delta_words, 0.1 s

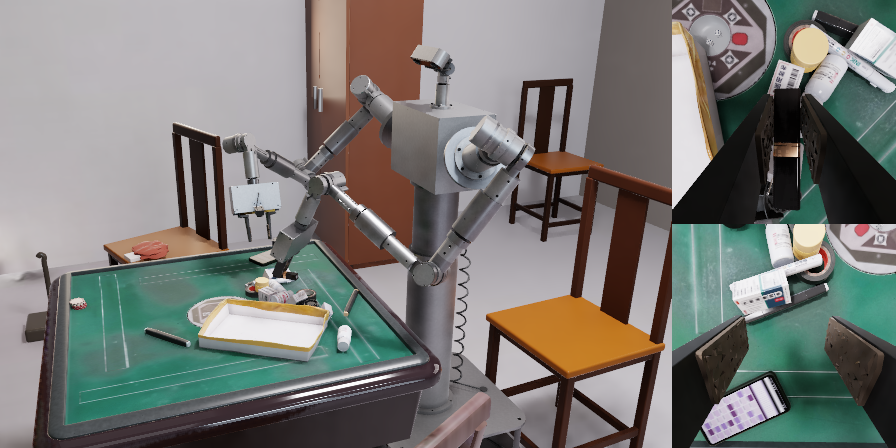R -236 727 1878, 12 94 -32, -94 0 -35, 54. L -159 756 1686, -38 91 19, 43 -1 90, 17. Camera 862, 0 34 94, 100 0 0

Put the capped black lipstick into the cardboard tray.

R close 1 L right 17 down 1 near 55 ccw 3 close 6
